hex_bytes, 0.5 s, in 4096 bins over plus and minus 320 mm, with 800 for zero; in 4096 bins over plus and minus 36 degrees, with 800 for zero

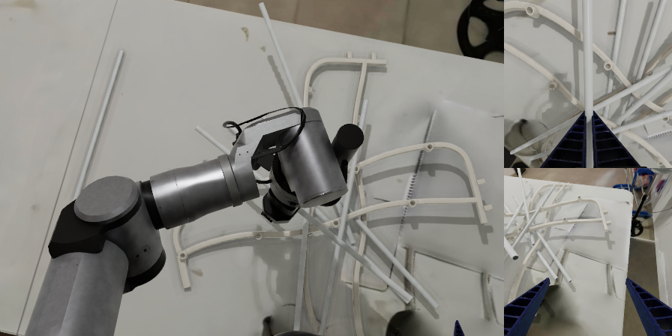R 380 1009 36, -4 56 83, 100 1 5, 103. L 66 1049 244, -6 100 4, 65 1 76, 9. Camera 1162, 0 96 28, 100 0 0

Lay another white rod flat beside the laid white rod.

80080080080080080000081780472980180F805FFF
